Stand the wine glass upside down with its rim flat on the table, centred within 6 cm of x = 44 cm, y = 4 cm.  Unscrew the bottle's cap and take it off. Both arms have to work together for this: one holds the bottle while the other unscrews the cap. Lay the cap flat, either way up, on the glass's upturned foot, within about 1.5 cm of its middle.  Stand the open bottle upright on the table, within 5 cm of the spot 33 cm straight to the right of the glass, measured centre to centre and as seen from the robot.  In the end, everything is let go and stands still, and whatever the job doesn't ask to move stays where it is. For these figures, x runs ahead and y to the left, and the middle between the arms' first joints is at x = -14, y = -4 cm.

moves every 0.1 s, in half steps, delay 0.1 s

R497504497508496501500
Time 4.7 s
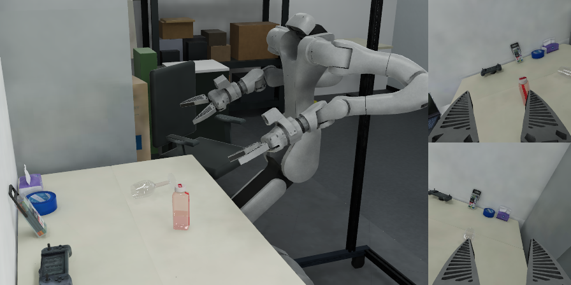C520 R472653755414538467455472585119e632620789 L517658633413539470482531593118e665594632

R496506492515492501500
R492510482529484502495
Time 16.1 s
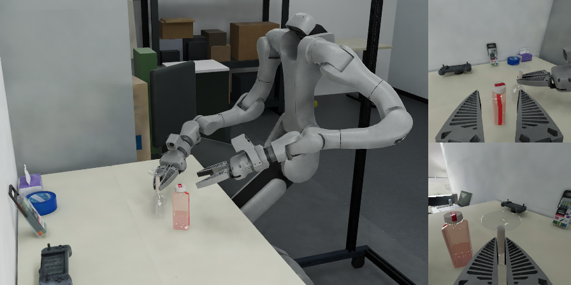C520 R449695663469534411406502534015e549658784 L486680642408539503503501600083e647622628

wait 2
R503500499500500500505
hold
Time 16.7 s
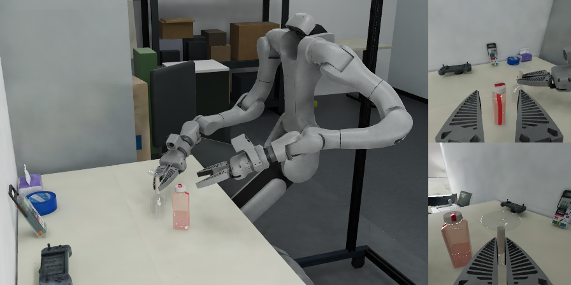C520 R449695663469533411406502534015e549658784 L486680642408539503503501600083e647622628

hold
R502500505500500500517
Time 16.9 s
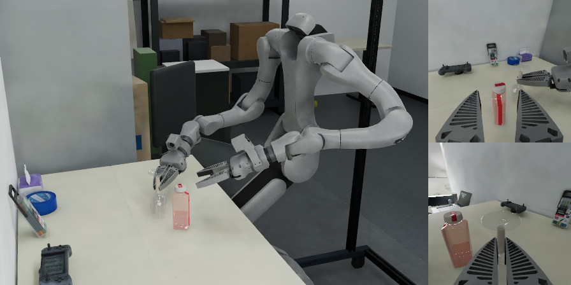C520 R449695662469533411406502534015e549658784 L486680642408539503503501600083e647622628

R503498510500500500517
R509490529500500500529 L489504500
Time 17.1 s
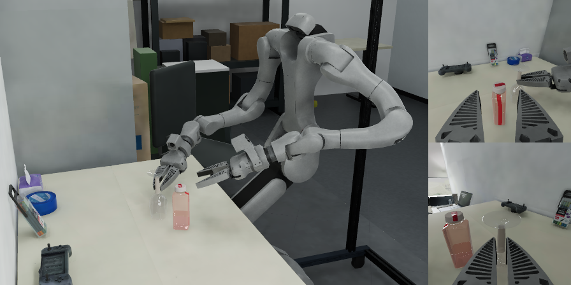C520 R450695663469533411406502533029e550658785 L486680642408539503503501600083e647622628

R512484549500500500521 L480508501
R521484565501496498523 L463514495501498498492
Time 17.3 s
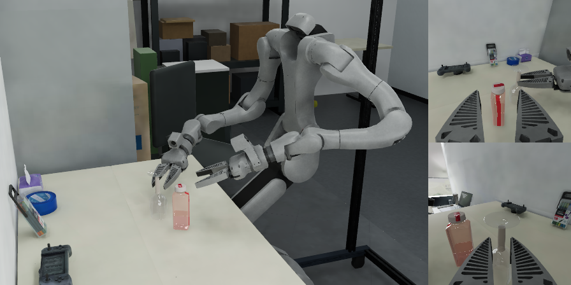C520 R451693667469533411406501533048e551658789 L485680643408538503504501600083e645623627

R527484573501492498515 L451520493501498498492
R528488576500480500517 L447518494501498498493
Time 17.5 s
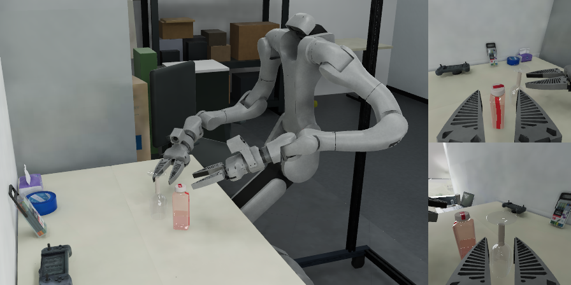C520 R454690674472533410405502531061e552657794 L480682643408539503503500600075e641626627

R531492573500466500512 L450516493
R522496576502458501514 L460512492498498499492
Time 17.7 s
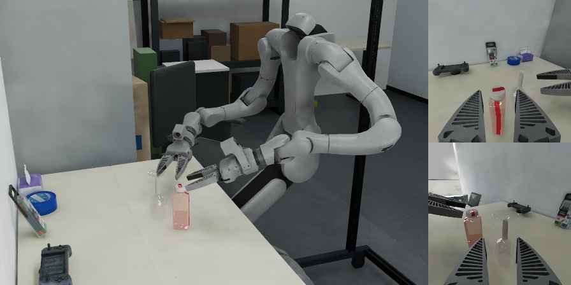C520 R460690680484533407402503518071e549655799 L475684643408539503503500600071e636630626

R513492575501452503510 L467512492498498499494
R506488572499454504512 L477512494500500500495
